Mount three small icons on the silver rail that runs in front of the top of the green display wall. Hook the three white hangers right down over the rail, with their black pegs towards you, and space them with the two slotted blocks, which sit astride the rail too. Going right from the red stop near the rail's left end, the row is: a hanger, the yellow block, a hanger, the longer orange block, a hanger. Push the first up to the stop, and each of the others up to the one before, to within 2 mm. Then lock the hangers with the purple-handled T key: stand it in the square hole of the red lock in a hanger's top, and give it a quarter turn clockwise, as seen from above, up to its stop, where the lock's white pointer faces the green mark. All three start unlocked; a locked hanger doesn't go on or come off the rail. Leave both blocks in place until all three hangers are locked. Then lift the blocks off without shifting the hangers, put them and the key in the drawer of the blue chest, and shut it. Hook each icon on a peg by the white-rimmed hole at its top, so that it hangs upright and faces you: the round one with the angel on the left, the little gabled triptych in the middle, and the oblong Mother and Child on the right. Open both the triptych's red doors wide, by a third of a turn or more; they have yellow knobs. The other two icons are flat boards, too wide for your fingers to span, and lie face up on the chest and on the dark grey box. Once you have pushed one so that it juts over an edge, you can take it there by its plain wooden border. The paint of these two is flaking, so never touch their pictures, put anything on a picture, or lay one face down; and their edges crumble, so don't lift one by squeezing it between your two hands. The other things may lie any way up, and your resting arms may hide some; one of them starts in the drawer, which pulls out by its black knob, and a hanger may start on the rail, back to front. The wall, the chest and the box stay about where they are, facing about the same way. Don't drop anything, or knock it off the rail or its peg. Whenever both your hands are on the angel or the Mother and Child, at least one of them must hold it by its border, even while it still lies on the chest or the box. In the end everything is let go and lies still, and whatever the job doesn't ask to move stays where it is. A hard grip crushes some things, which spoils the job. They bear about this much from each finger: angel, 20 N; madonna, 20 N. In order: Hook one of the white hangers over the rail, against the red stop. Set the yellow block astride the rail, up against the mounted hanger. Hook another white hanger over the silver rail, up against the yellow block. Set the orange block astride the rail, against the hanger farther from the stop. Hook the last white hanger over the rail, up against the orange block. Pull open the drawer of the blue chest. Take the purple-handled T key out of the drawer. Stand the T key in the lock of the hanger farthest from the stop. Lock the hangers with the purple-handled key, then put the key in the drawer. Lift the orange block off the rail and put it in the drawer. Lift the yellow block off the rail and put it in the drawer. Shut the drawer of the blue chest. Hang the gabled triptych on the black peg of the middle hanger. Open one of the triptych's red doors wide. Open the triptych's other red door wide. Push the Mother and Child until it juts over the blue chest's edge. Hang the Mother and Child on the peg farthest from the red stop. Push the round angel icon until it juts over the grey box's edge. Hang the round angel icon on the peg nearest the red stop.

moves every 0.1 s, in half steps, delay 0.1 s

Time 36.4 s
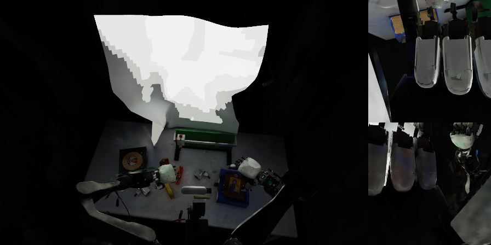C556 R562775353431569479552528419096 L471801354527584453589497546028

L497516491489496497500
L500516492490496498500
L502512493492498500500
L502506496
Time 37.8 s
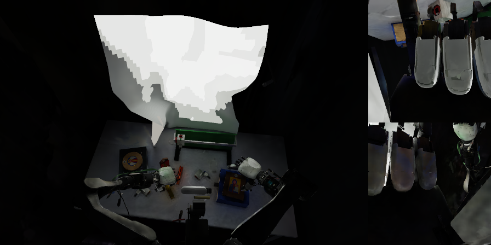C556 R562775353431569479552528419096 L470810352529580447587500549029

L500512497
L501514499
L501516499
L500518497
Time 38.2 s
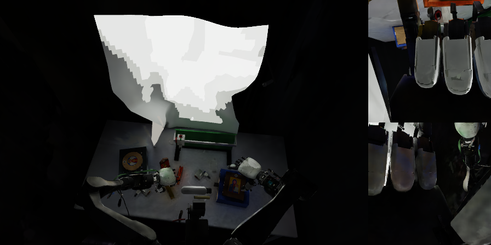C556 R562775353431569479552528419096 L470812352529580447587500549029

L500514497
L500508497500500500469
L501504499500500500469
L501502499500500500481
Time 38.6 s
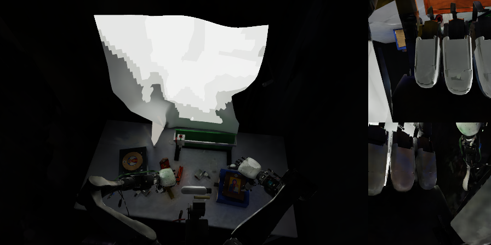C556 R562775353431569479552528419096 L470815352529580447587500549019

L501500499500500500485
L501500499500500500485
L501500499499500499485
hold
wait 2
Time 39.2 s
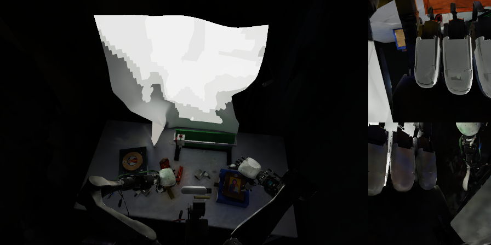C556 R562775353431569479552528419096 L471814352530580447587500549018

hold
L501478499500502500490
L503454497
L520432481508508506490
L535420467517512509490
L556404466521508508490
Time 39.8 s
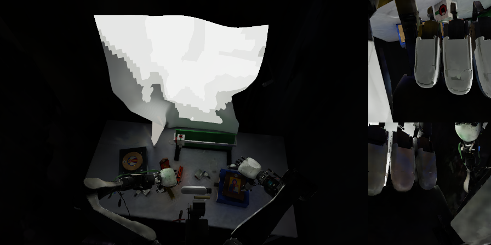C556 R562775353431569479552528419096 L473807349525581448589502546018

L564394478524502505490
L563390511527490499490
L560392537528480495490
L551400562520470489490
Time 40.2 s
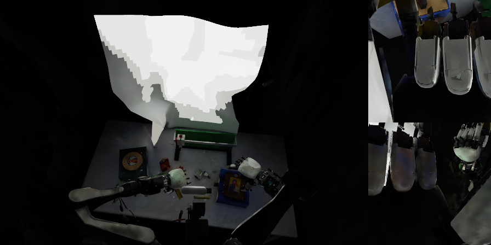C556 R562775353431569479552528419096 L485789346523589460588498547018

L543408575514466486490
L536420587507462485490
L535428591505462482490
L529444588502468484490
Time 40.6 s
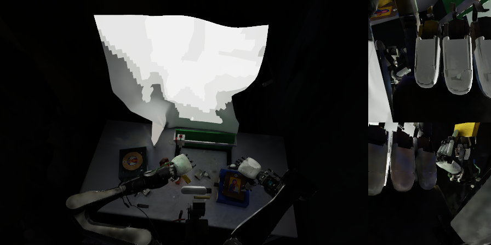C556 R562775353431569479552528419096 L491775358537589472576489564018

L522456581500472489490
L521464566496476490490
L521468566495476491490
L522470570492472488490
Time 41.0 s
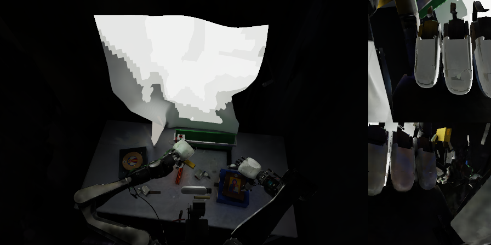C556 R562775353431569479552528419096 L495767373549585480560484579018

L518474563493476490490
L518478566493476493490
L522482570489470494490
L518486557492476497490
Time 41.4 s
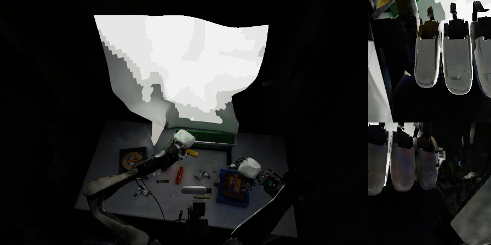C556 R562775353431569479552528419096 L498763385557580484544486589018

L520490550493480498490
L519496546492478497490
L517498544492478500490
L511498531496486501490
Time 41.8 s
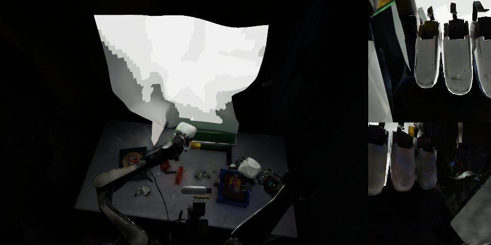C556 R562775353431569479552528419096 L501762396561578489526493596018

L509500524496488501490
L507504521496488501490
L507506521496488501490
L507504519496490501490
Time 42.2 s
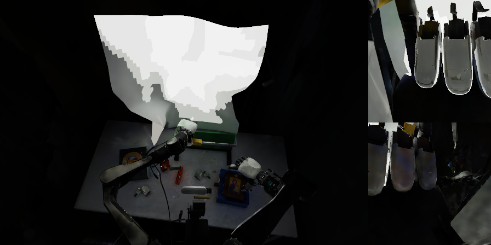C556 R562775353431569479552528419096 L502763400561579491519496598018

L504504516496490501490
L504504516497490503490
L504504516497490503490
L504504513499492501490
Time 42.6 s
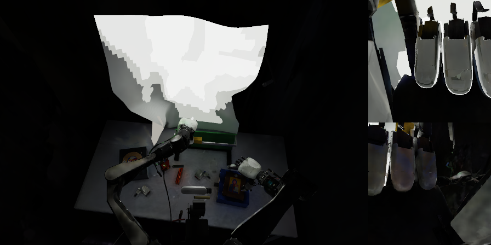C556 R562775353431569479552528419096 L503764403561579494511499599018

L503500506
hold
hold
hold
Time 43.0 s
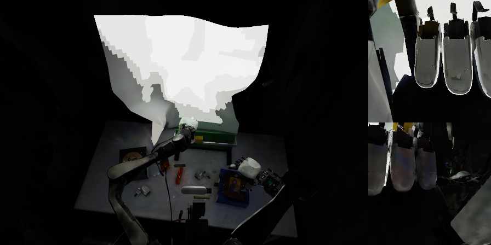C556 R562775353431569479552528419096 L504764404560580495509500600018

hold
L494500503500502500490
L494502503500504500490
L493502504499506499490
L490500504
L489508505
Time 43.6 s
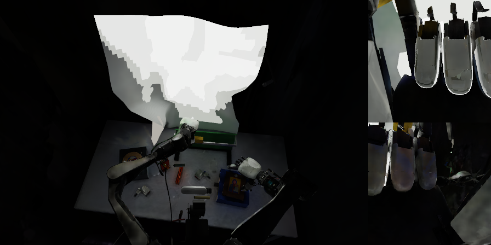C556 R562775353431569479552528419096 L504764404560579492512500599018

L490516504
L493514504
L493514501
L493514501
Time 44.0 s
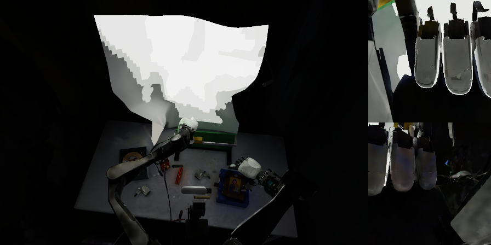C556 R562775353431569479552528419096 L504766405560579492513500599018

L493514501
L493516501
L496516501501500501490
L494516500
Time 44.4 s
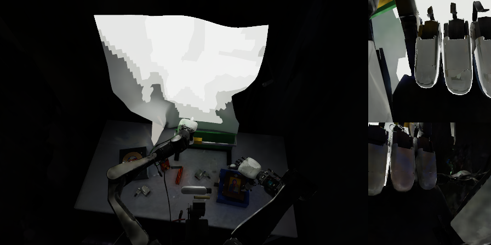C556 R562775353431569479552528419096 L503769405561579493512500599018

L496510501
L497504500
L497502500
hold
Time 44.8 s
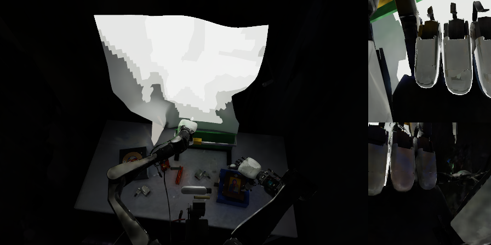C556 R562775353431569479552528419096 L503770405560580493513499599018

L496502501
L497502500
hold
hold
L497502500
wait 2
L494500500
L490500501
L487498501
L484498501
L487498501
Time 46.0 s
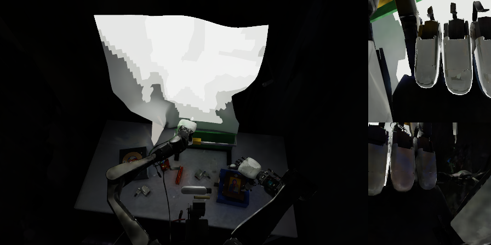C556 R562775353431569479552528419096 L502770405560579493513499599018

L493498501
hold
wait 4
L499498501500500500517
L499498501500500500517
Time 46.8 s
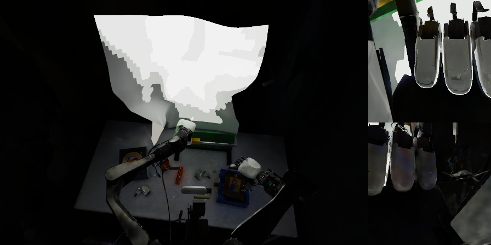C556 R562775353431569479552528419096 L501770405560579493513500599018

L499498501501500499514
L503498500501502499509
L504498499500502500506
L507498499500502500505
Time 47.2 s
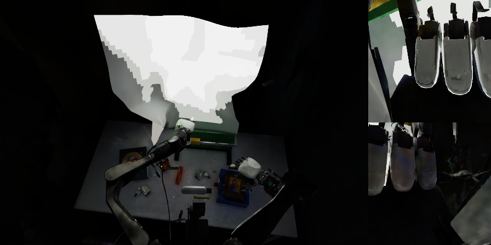C556 R562775353431569479552528419096 L499770406560580493512499599025

L504500499501502499505
L503500500501500499505
hold
hold
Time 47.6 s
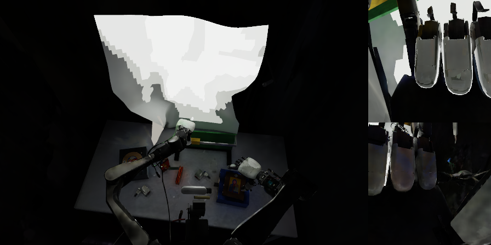C556 R562775353431569479552528419096 L500770406561579493512499599026

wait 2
L500478500
L500456500
L492446488503504506500
L481450477507508513500
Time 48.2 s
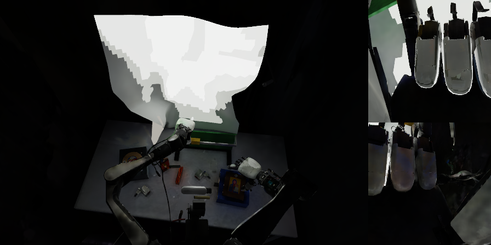C556 R562775353431569479552528419096 L499766405559581493513499599026

L464470460511508520523
L453484448514510526523
L464494462508508520518
L463502461507506519511
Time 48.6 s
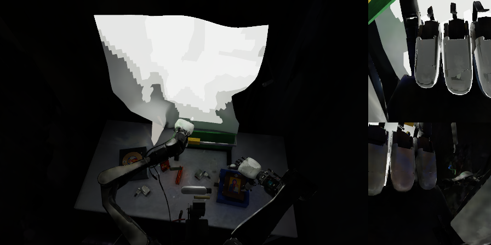C556 R562775353431569479552528419096 L494760399547588496519495598038

L453506454511508523507
L456508456508508520506
L456514454508508520505
L450518451511508523500
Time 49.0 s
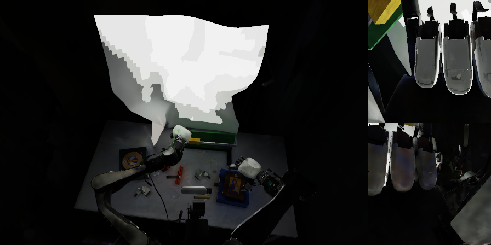C556 R562775353431569479552528419096 L486761390533594499527492596045

L453520454509508521500
L452526452507508521500
L447528451509508524500
L447530451508508523500
